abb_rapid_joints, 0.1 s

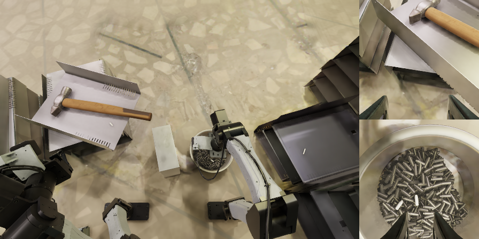R joints 13 85 66 -68 -10 -76, 246 -143 119, 0 19 -98, 100 -2 -1, 25. L joints 51 54 93 -78 17 14, 164 354 385, 69 39 -61, 49 -87 0, 55. Camera 67 -17 881, 40 1 -92, -1 -100 -1
T_ROB_R: MoveAbsJ [12.7,85.4,66.1,-68.4,-10.4,-76.1], vmax, fine, tool0;
T_ROB_R: g_MoveTo 24.8;
T_ROB_L: MoveAbsJ [51.5,54.0,93.1,-78.4,17.3,14.1], vmax, fine, tool0;
T_ROB_L: g_MoveTo 54.7;

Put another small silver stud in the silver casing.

T_ROB_R: MoveAbsJ [11.6,85.8,59.9,-61.6,-10.2,-79.7], vmax, fine, tool0;
T_ROB_R: g_MoveTo 27.4;
T_ROB_L: g_MoveTo 55.8;
